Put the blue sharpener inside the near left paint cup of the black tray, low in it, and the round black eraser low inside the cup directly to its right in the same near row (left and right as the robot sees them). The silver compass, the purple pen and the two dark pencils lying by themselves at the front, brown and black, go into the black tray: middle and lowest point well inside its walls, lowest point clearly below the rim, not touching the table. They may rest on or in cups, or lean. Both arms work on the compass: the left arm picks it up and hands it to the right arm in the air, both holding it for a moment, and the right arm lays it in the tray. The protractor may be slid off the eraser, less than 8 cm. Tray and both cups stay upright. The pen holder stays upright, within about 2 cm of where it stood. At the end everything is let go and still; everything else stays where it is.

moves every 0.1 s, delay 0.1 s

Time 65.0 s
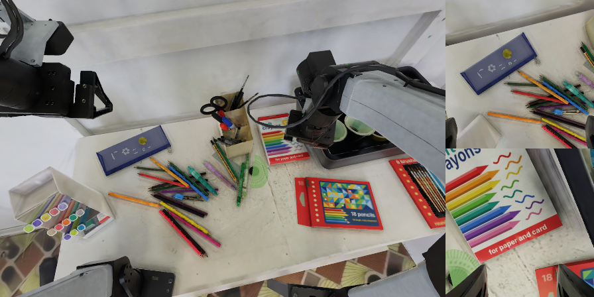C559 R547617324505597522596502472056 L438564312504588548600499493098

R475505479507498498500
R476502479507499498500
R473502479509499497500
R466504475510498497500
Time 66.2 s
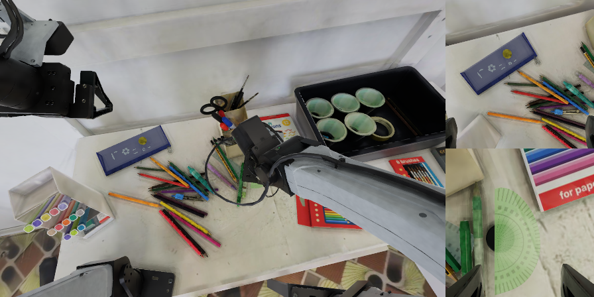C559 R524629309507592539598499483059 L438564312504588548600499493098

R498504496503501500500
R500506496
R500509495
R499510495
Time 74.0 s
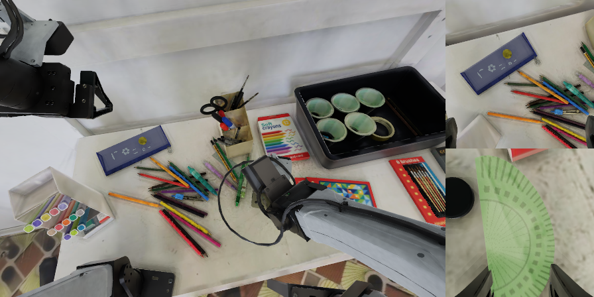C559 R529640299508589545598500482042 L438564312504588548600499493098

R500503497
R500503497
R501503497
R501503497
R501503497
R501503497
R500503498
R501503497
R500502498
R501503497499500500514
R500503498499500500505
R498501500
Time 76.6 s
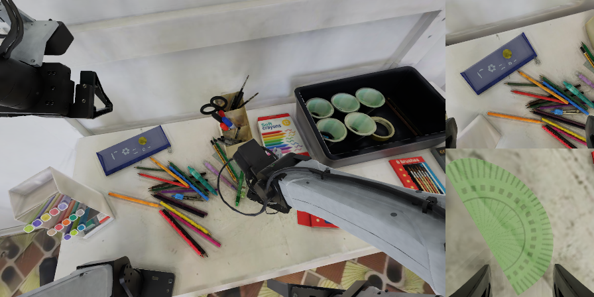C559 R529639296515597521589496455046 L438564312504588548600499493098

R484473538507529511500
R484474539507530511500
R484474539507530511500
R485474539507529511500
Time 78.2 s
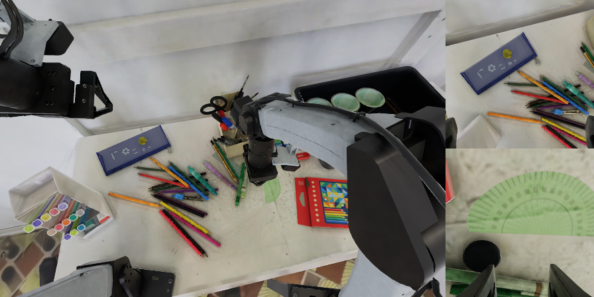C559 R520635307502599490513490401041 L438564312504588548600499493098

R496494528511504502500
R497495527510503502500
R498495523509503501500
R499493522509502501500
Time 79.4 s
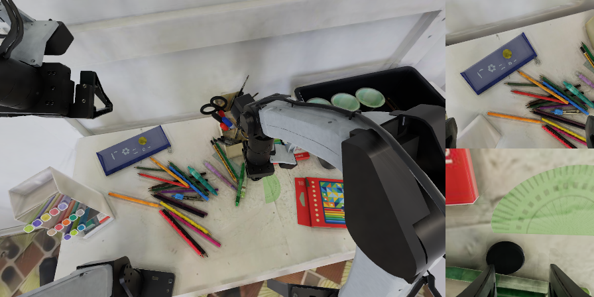C559 R519637312499600496510496401041 L438564312504588548600499493098

R499493507503500500500
R499494504
R499495502
R500498500
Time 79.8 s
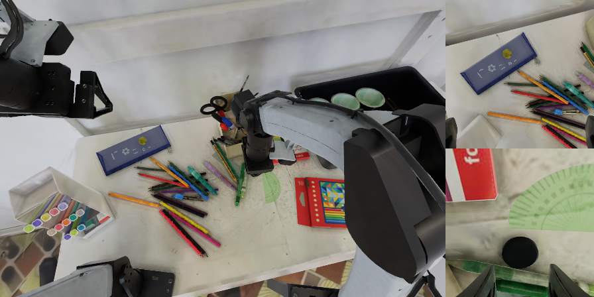C559 R519636314500600499510499400041 L438564312504588548600499493098

R500498500
R500498499
R500498500
hold
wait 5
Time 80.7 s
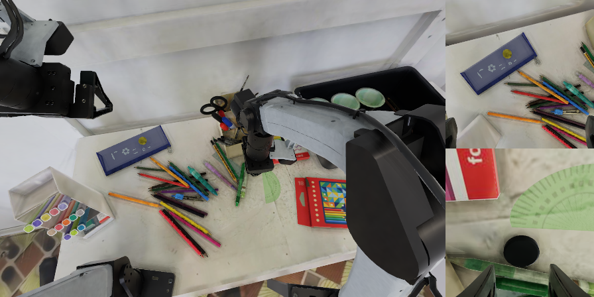C559 R519635314499600500510500400041 L438564312504588548600499493098

hold
R499505499
R499509499
R499512498
R500512495
R502515492497500499500
R502518491496500498500
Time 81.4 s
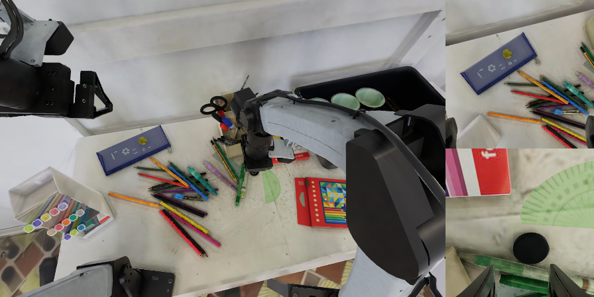C559 R518635316498600503510503401041 L438564312504588548600499493098

R503520490496500498500
R503522488495500498500
R504523487494500497500
R504521487494500497500
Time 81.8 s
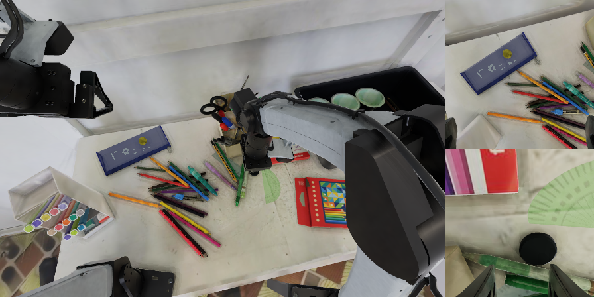C559 R517636317497600505510505401041 L438564312504588548600499493098

R504521487494500497500
R504521487494500497500
R504521486494500497500
R504520487494500497500
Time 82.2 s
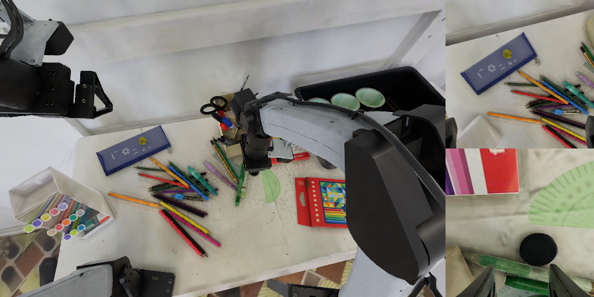C559 R517636317497600505509505401041 L438564312504588548600499493098

R504520486494500497500
R503517489494500498500
R502511493496500498500
R500505497
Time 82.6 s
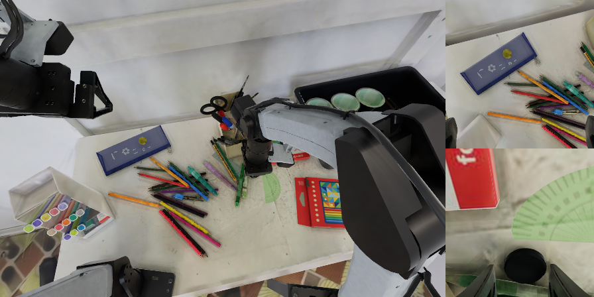C559 R519640315499600501509501400041 L438564312504588548600499493098

R500502498
hold
hold
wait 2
R500500500500500500460
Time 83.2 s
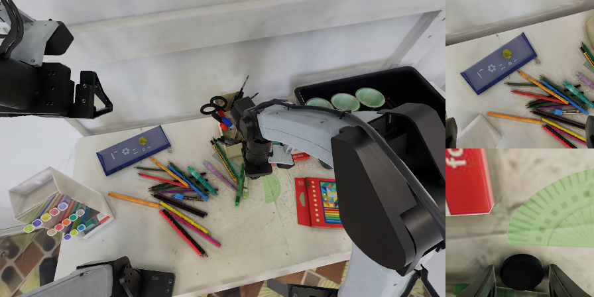C559 R519641314499600500509500400041 L438564312504588548600499493098

R500500500500500500460
R500500500500500500472
R500500500500500500472
R500500500500500500472
R498493503
R497485505
R509472502
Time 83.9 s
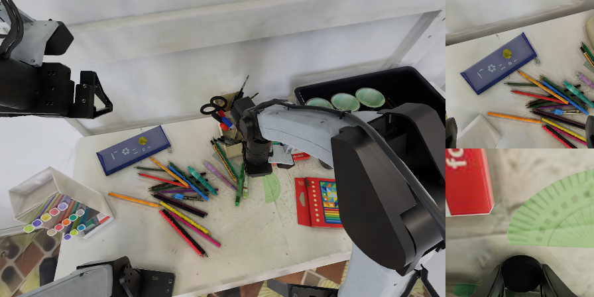C559 R519641314500600499509499400029 L438564312504588548600499493098

R520459503504500501490
R529456510507499502490
R534454519510499503490
R537461520509498501490
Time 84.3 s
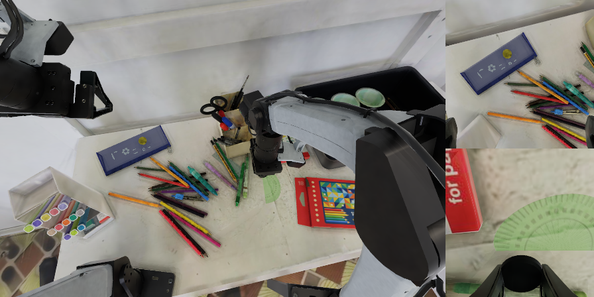C559 R526634312501600496507496400029 L438564312504588548600499493098

R526470516507497501490
R525468521508496501490
R527462525509496501490
R533459528510497501490
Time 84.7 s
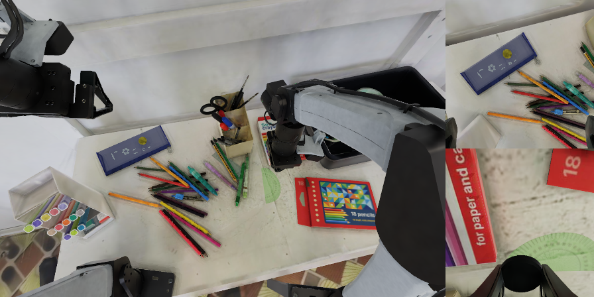C559 R536630314502600496507496400029 L438564312504588548600499493098

R525464524509497501490
R526465523509496500490
R529464524509496500490
R536462526509497500490
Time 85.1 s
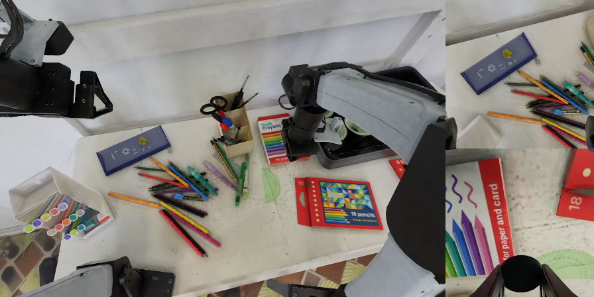C559 R545624319501600498507498400029 L438564312504588548600499493098

R527469522508497500490
R527473521507496499490
R530476520505496499490
R539475524506497499490
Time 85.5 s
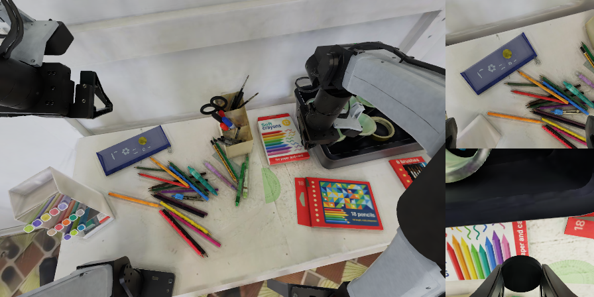C559 R554617325501600502507502400029 L438564312504588548600499493098

R530480519505497499490
R530482519505497499490
R533483519505496499490
R541482523505497499490
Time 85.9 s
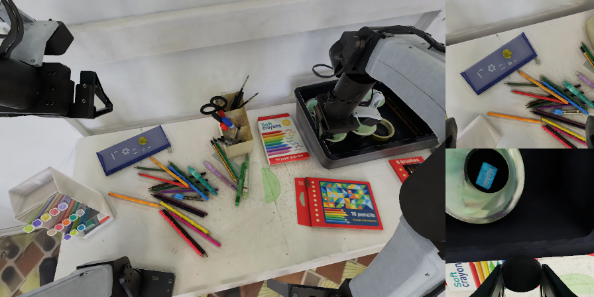C559 R565613330502600504507504400029 L438564312504588548600499493098

R531484517504497499490
R530487518505497499490
R533490518505496499490
R542491520505497499490
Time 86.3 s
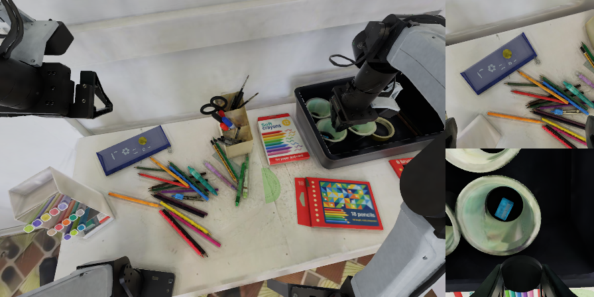C559 R575612334502600506507505400029 L438564312504588548600499493098

R532491514504497499490
R531493515505497499490
R533493517505497499490
R541495519505497499490
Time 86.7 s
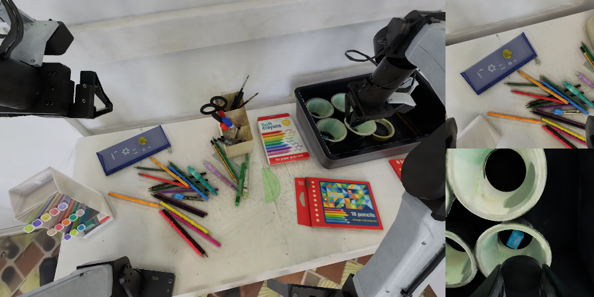C559 R586613339503600507507507400029 L438564312504588548600499493098

R532496514504497500490
R522507512502497501490
R515515512501497501490
R514520512500497502490
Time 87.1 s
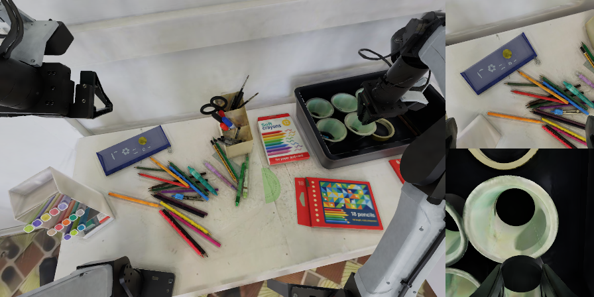C559 R596617342504600506508506400029 L438564312504588548600499493098

R512514510
R509509510503498501490
R505505511504499501490
R503505509503499501490
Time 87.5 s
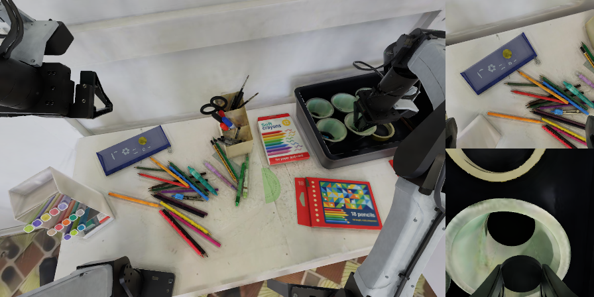C559 R598625343502600502509502400029 L438564312504588548600499493098

R502509507501499502490
R502508507
R502502507
R502499508503499501490
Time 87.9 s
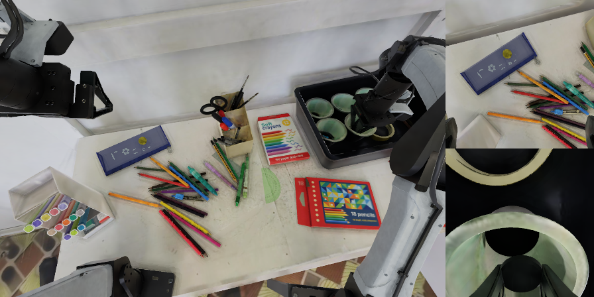C559 R598629343501600500509500400029 L438564312504588548600499493098

R502501507503499501490
R503503508503499501490
R503503509503499501490
R502502507503499501490
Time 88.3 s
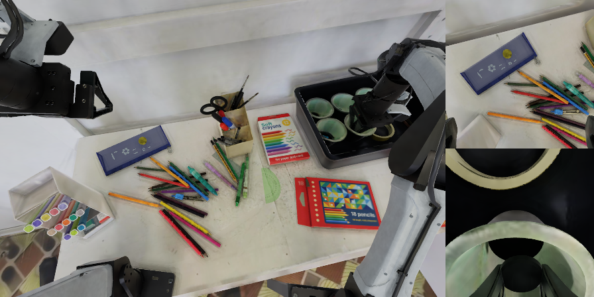C559 R599631344501600500509500400029 L438564312504588548600499493098

R502499507504499501490
R502495506504499501490
R501495504503499501490
R501495504
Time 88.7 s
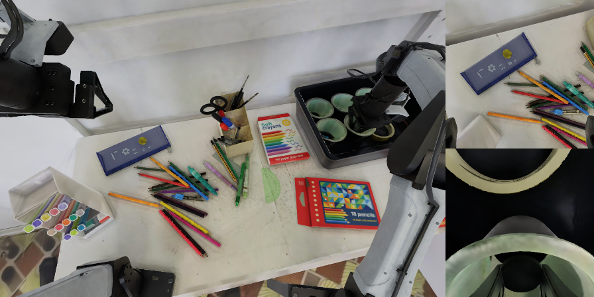C559 R599633345501600500509500400029 L438564312504588548600499493098

R501495503
R501495503
R502495502
R502495501
R501495502
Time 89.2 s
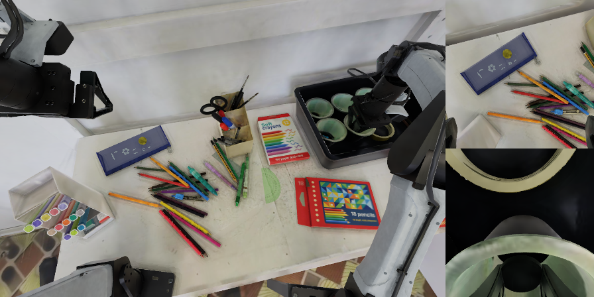C559 R599633345500600501509501400029 L438564312504588548600499493098

R501495502
R501495502
R501495502
R501496502
R501496502
R501496502
R501496502
R500496502
R501496502
R501497501
R500497501
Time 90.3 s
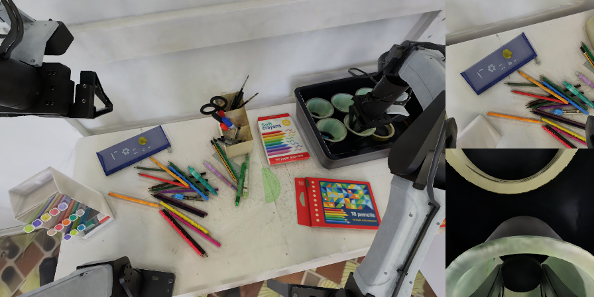C559 R599632345500600502510502400029 L438564312504588548600499493098

R500498500
R500498500
R500498500
R500498500
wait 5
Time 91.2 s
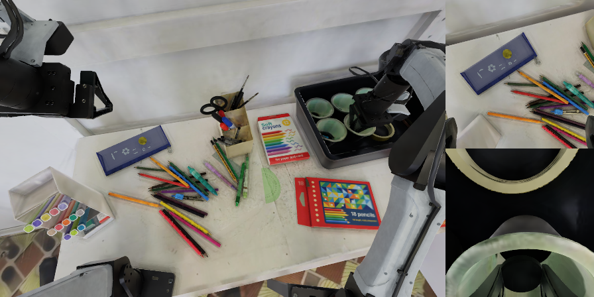C559 R599631345500600503510503400029 L438564312504588548600499493098

hold
hold
R500501499499500500514
R500501499499500500507
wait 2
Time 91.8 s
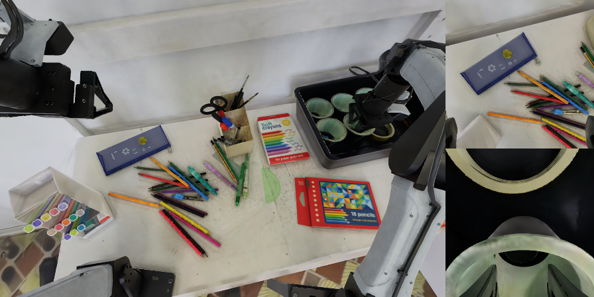C559 R599631346500600503510503400037 L438564312504588548600499493098

hold
hold
hold
R501497502500500500486
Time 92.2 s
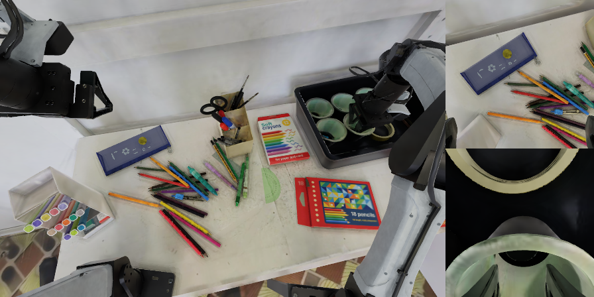C559 R599631346500600503510503400036 L438564312504588548600499493098

R501494502500500500486
R501487502500500500494
R500484500
R501475501502500499500
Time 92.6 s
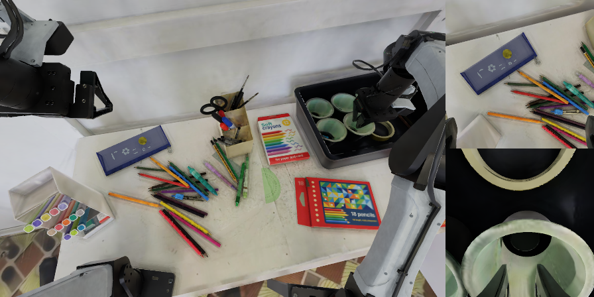C559 R599625346501600505510505401022 L438564312504588548600499493098

R501471501504500498500
R489473495505494497500
R479469493507488495500
R468475487506481495500
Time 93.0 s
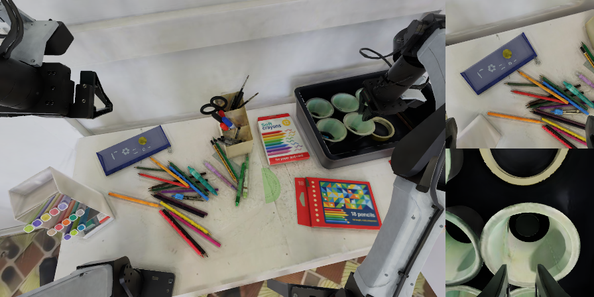C559 R599617346503600509511509401022 L438564312504588548600499493098

R459488486503475494500
R454502484499473495500
R455509483498472495500
R458508483498472494500
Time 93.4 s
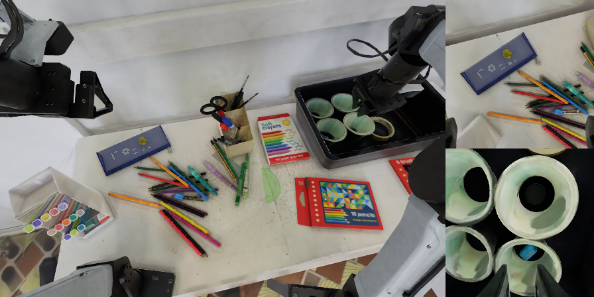C559 R588609343506598519533516407022 L438564312504588548600499493098

R458505482499472493500
R458505482500472493506
R458507482500472493506
R459509482499472493500
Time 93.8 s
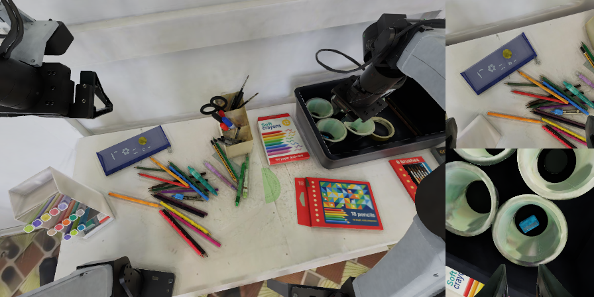C559 R575609339506597523558516420026 L438564312504588548600499493098

R459511482499473493500
R459512482499473493500
R459513481499473493500
R460514481500472493500
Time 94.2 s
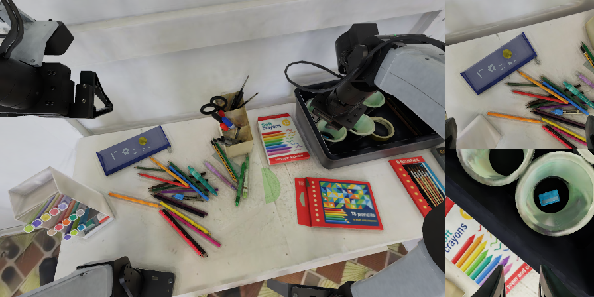C559 R562609335505596528578514439028 L438564312504588548600499493098

R460515481500473493500
R461516480499473493500
R461516480499473493500
R461517480500473492500
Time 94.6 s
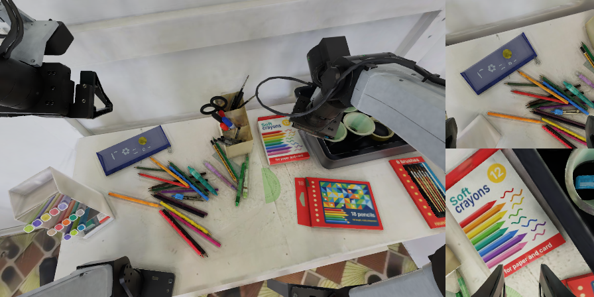C559 R549611331502595532592510463028 L438564312504588548600499493098

R461517480500473492500
R461517480500473492500
R462517480500473492500
R462517480500473492500
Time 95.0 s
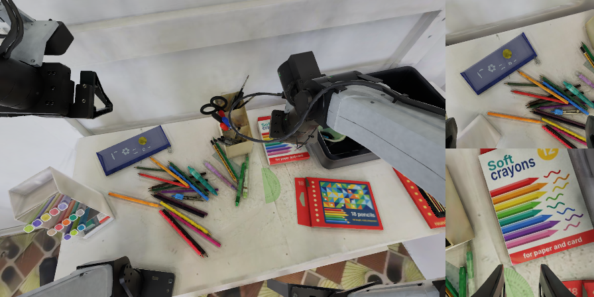C559 R535613327499593536599505489028 L438564312504588548600499493098

R463517479500473492500
R463517479500473492500
R463517479501473492500
R463516479501473492500
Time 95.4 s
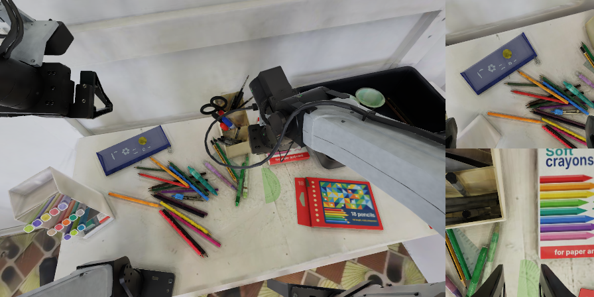C559 R522616323494592538599499517028 L438564312504588548600499493098

R464516478501473491500
R464517479501474491500
R464518479501474491500
R465521478500474491500
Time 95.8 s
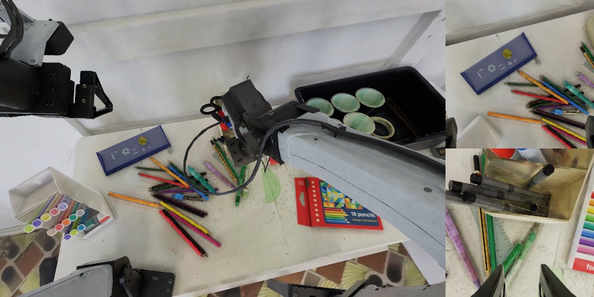C559 R509616319489591540590492542028 L438564312504588548600499493098

R467524479499474490500
R478525483498481491500
R483531486497484492500
R486532489498487493500
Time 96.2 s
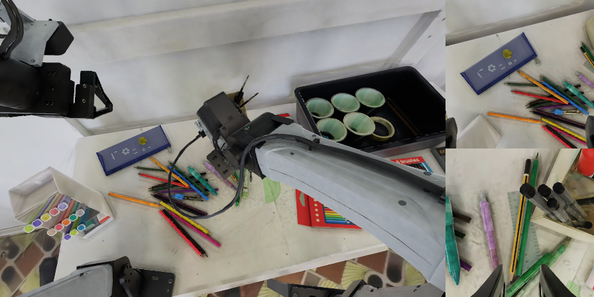C559 R499617314484590541578486561028 L438564312504588548600499493098

R487535487497488493500
R490536485496489493500
R494534485496491493500
R497532486496494494500
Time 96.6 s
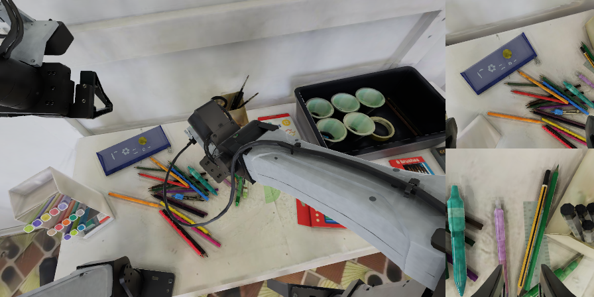C559 R494620314482589541571483568028 L438564312504588548600499493098

R500532487495496495500
R502533488495497495500
R503534488495497495500
R503534488495497495500
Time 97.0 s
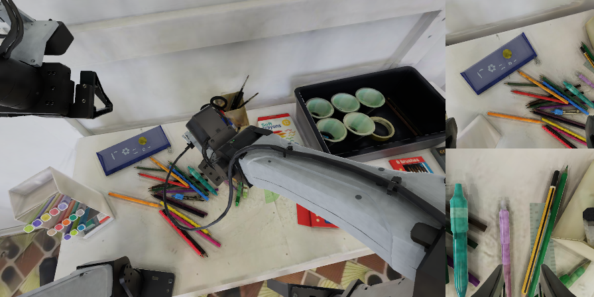C559 R493623314481589541570483570028 L438564312504588548600499493098

R503532488495497495500
R503528488495497495500
R503525488495498495500
R503524488495498495500
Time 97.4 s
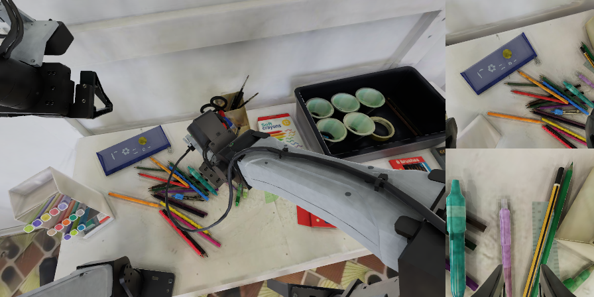C559 R493625314481589541569482570028 L438564312504588548600499493098

R503524488495498495500
R503524488495498495500
R502519490496498496500
R501510494498499498500
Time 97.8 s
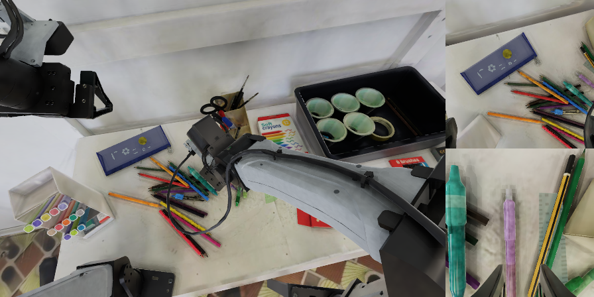C559 R493630312484591538568482571028 L438564312504588548600499493098

R500503498
hold
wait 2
R500505500
R500509500
